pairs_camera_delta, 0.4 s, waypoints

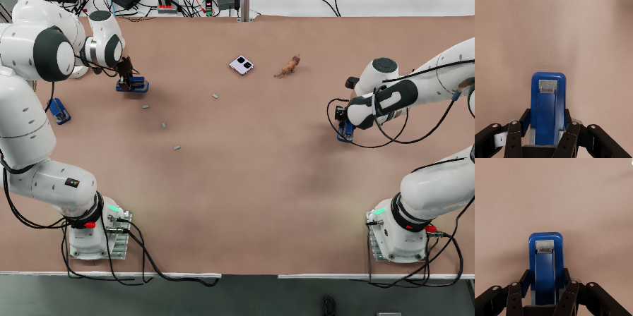R 430 -129 1233, 2 39 92, 96 24 -12, 55. L -449 -310 1333, -1 43 91, -1 -91 43, 54. Camera 1137, -1 -42 -91

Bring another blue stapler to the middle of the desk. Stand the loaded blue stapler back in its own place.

R: position x=-82 y=-11 z=+11 rotation rx=-1.8 ry=-0.3 rz=+1.3 grip=-40 | L: position x=-64 y=-30 z=+17 rotation rx=+0.4 ry=-3.6 rz=-10.7 grip=-41
